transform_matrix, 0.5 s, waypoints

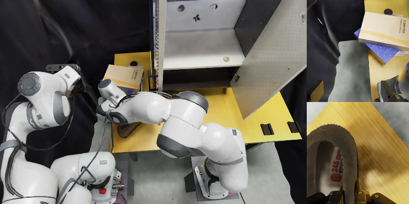R 305 182 81, -17 -13 -98, 62 75 -21, 14. L 350 355 401, 49 0 -87, -3 -100 -2, 88. Camera -124 8 1118, 47 -1 -88, -6 -100 -2
right matrix: -0.764 0.621 -0.175 0.305 0.644 0.754 -0.134 0.182 0.049 -0.214 -0.976 0.081; gripper: 0.014
left matrix: 0.869 -0.032 0.493 0.350 -0.036 -0.999 -0.002 0.355 0.493 -0.016 -0.870 0.401; gripper: 0.088

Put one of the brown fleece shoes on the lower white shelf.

right matrix: -0.800 0.533 -0.274 0.154 0.490 0.845 0.213 0.168 0.345 0.036 -0.938 0.189; gripper: 0.000
